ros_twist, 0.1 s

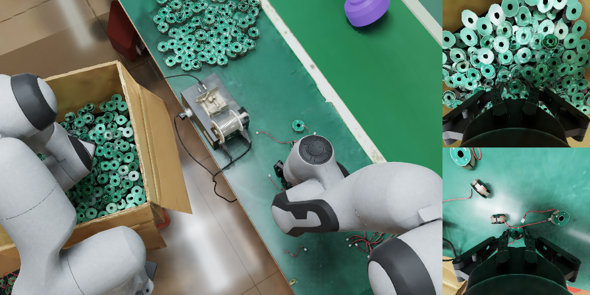R 349 -81 26, 0 0 -100, -48 -88 0, 32. L 298 570 -136, 0 0 -100, -100 -4 0, 55. Camera 31 42 1192, 31 8 -95, 24 -97 0

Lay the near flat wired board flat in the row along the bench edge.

right_twist: {linear: {x: -0.032, y: 0.005, z: 0.015}, angular: {x: 0.00, y: 0.00, z: 0.03}}
right_gripper: {position: 0.000}
left_twist: {linear: {x: 0.005, y: -0.002, z: -0.001}, angular: {x: 0.00, y: 0.00, z: 0.00}}
left_gripper: {position: 0.055}
